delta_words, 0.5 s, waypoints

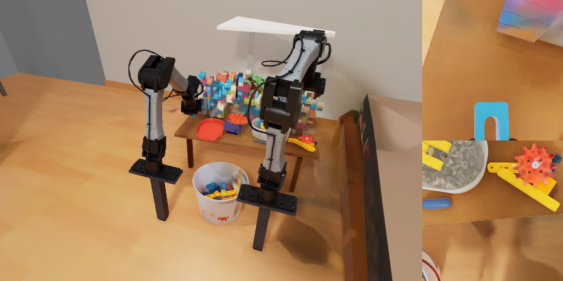R 338 395 877, 16 88 45, 94 0 -34, 98. L -93 650 1187, 9 82 56, 100 -8 -4, 14. Camera 998, 0 57 82, 100 0 0

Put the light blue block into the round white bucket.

R tipaway 0 L right 23 up 58 near 71 tipaway 4 cw 14 tipleft 2 close 14
